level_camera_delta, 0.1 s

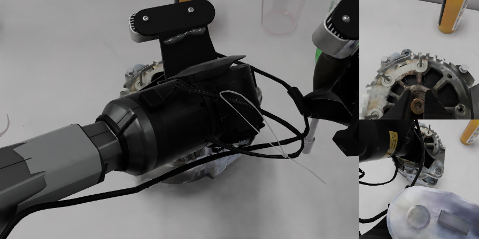R 127 429 301, -50 79 36, 57 -1 82, 25. L -9 555 392, -17 79 59, 96 0 27, 14. Camera 703, -1 84 54, 100 1 0

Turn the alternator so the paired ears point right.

R500500500500500500475 L502497503501493499527
